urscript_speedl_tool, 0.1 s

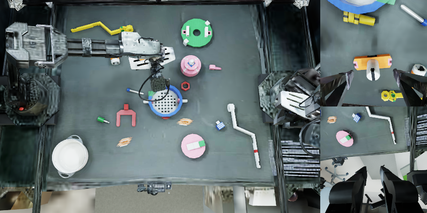R 332 720 130, -26 93 -27, 94 18 -28, 21. L -36 907 398, -9 97 24, -97 -3 -25, 66. Camera 990, 0 97 24, 100 0 0

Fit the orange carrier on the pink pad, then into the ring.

speedl(in_tool([0.001, 0.004, -0.001, 0.01, 0.06, -0.02]), a=5) # right
rq_move(175) # right
speedl(in_tool([-0.024, -0.003, -0.006, -0.03, -0.22, -0.06]), a=5) # left
rq_move(0) # left
